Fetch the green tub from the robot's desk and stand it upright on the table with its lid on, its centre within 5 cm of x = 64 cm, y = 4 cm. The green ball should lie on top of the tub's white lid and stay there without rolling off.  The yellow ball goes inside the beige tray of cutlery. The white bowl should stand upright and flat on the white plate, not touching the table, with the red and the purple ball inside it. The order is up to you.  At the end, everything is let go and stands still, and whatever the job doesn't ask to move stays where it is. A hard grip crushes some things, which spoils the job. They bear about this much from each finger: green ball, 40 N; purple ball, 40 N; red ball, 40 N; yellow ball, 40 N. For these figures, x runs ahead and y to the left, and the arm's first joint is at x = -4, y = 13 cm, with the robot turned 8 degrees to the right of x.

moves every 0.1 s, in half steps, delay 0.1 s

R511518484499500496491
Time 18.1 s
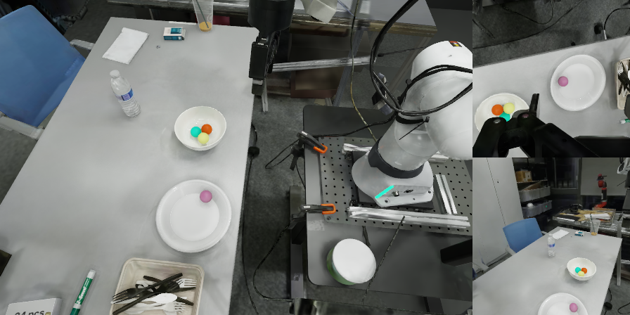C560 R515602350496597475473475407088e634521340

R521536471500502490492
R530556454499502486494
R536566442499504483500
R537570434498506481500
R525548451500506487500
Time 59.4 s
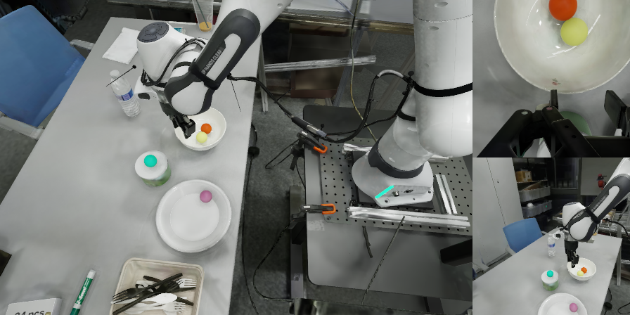C560 R460677377501600501570500429054e552539359

R540496530498468501500
R535496526498470501500
R523494517498478501500
R517494512498480501500
R513492510498482501500
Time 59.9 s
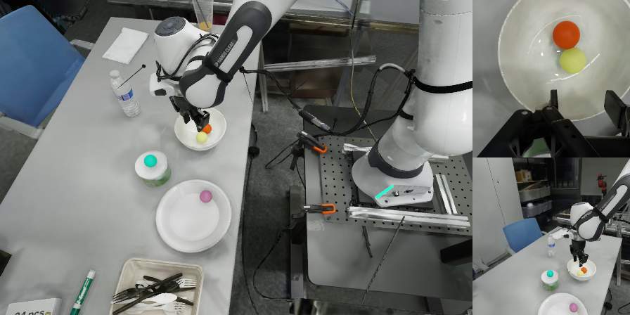C560 R468678383501600501580499440054e555537362

R512494509498484501500
R511494511497484502500
R510494513498484504500
R510494513500486503500
R509492511498488501500
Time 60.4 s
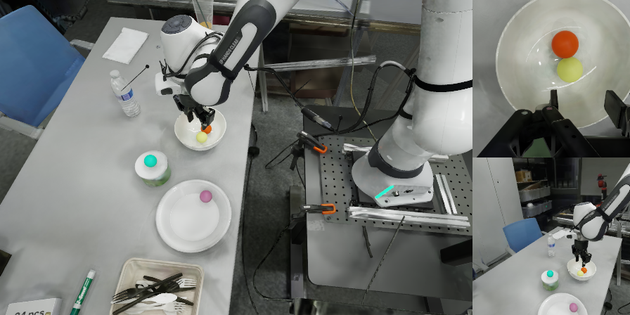C560 R471678385501600500584499446054e557537363

R504492505498490501500
R498490501498492501500
R496490501498492501500
R494490499498494501500
R496492501498494501500
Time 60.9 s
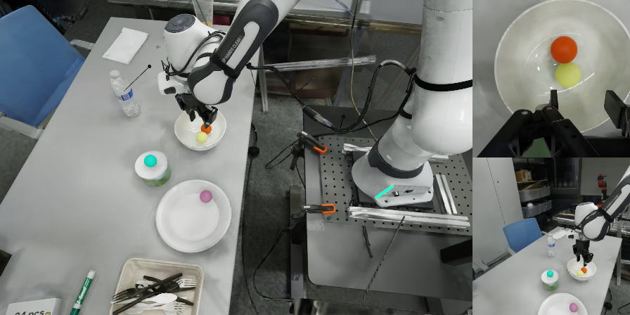C560 R472678386501600500585499448054e557536363

R496492501498494501500
R496492501
R496492501
R496492501
R496492501
R496492501
R497494500
R497496500
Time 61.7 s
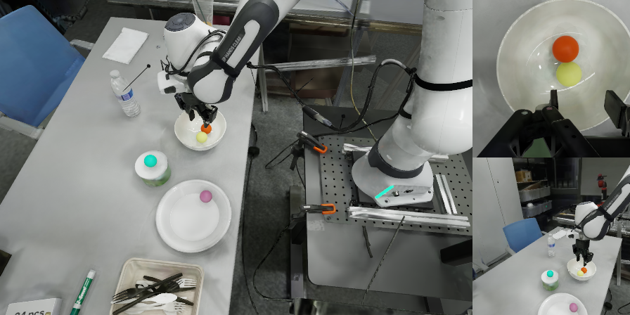C560 R472678386501600500587500450054e558536363

hold
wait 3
R499524498
R497546500
R498576501
R494594505
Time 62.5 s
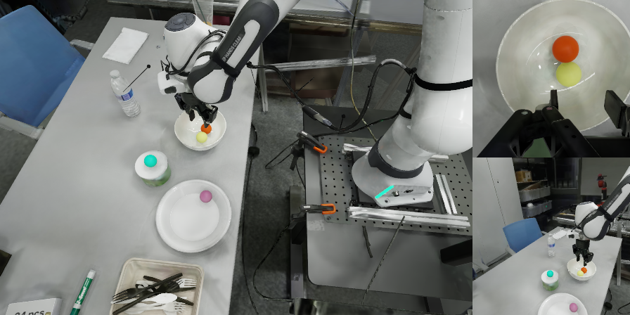C560 R472679386501600500587499451054e557537364

R490598507
R489578511
R484566512
R480554513
R480548513
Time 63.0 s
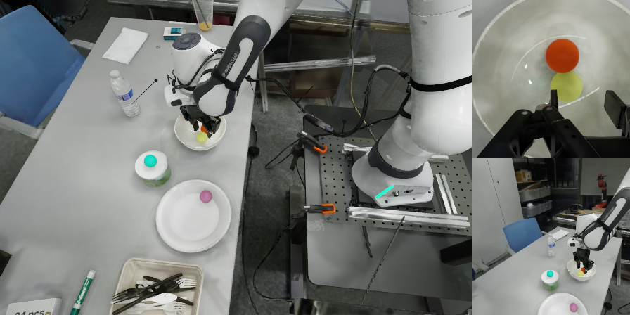C560 R474692385501600498587498450054e552543367

R481546512
R483542511
R483538511
R483538511
R483536511
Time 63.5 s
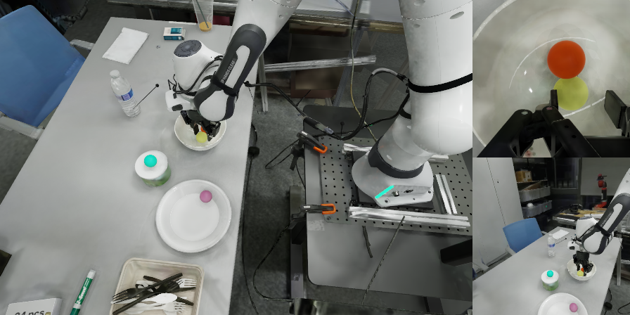C560 R473697385501600497587498451054e549546368

R486538511506502501500
R486532511506502501500
R486528511506502501500
R486522511506502501500
R486518511506502501500
